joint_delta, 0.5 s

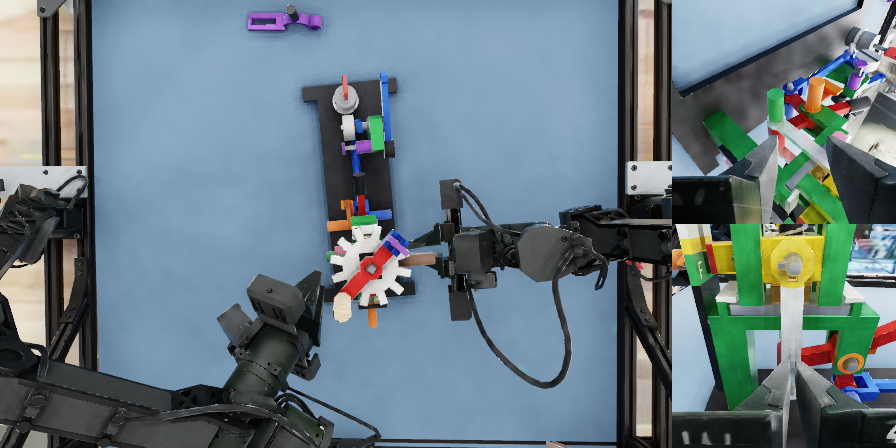R joints 9 107 18 76 4 1, -48 -69 92, -8 98 -21, 100 9 2, 3. L joints -31 120 91 -59 -52 158, -92 46 126, 66 -43 -62, 71 7 71, 29. Camera 4 2 697, -2 3 -100, 0 -100 -3

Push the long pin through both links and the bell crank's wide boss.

R501512511502503501499 L500500500500500500501
